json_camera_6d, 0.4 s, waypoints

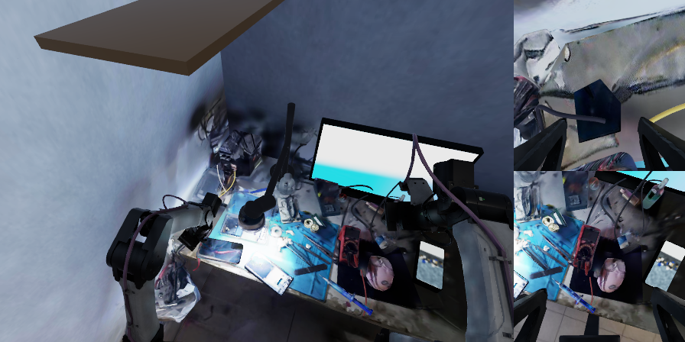R 383 128 652, 1 28 96, 100 2 -2, 90. L -243 250 936, -39 46 80, 51 -61 61, 61. Camera 879, -1 -69 -72
{"right": {"position": [0.383, 0.128, 0.652], "rotation": [0.030, -0.961, 0.275, 0.999, 0.025, -0.022], "gripper": 0.090}, "left": {"position": [-0.243, 0.250, 0.936], "rotation": [-0.764, -0.645, -0.007, 0.510, -0.611, 0.605], "gripper": 0.061}}

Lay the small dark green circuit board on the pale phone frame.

{"right": {"position": [0.383, 0.128, 0.652], "rotation": [0.030, -0.961, 0.275, 0.999, 0.025, -0.022], "gripper": 0.090}, "left": {"position": [-0.246, 0.255, 0.942], "rotation": [-0.769, -0.640, -0.004, 0.510, -0.617, 0.599], "gripper": 0.060}}
